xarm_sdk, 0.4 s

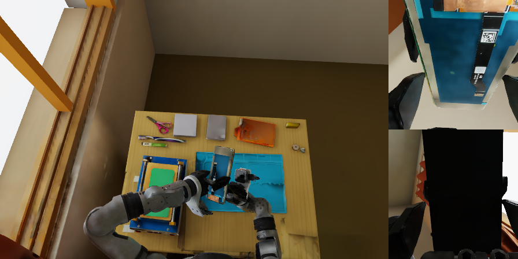R 264 -22 233, 15 61 78, 31 72 -63, 80. L 281 -10 253, 50 -68 -54, 34 72 -60, 76. Camera 48 44 1086, 41 3 -91, 7 -100 0
right.set_servo_cartesian([263.6, -22.0, 232.7, -38.8, -4.7, -19.4])
right.set_gripper_position(839)
left.set_servo_cartesian([281.0, -10.1, 252.6, -131.7, 36.1, -171.6])
left.set_gripper_position(792)

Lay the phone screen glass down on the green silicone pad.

right.set_servo_cartesian([265.2, -40.0, 205.8, -44.8, -6.9, -21.6])
right.set_gripper_position(850)
left.set_servo_cartesian([278.5, 0.4, 248.5, -134.5, 35.1, -172.5])
left.set_gripper_position(686)
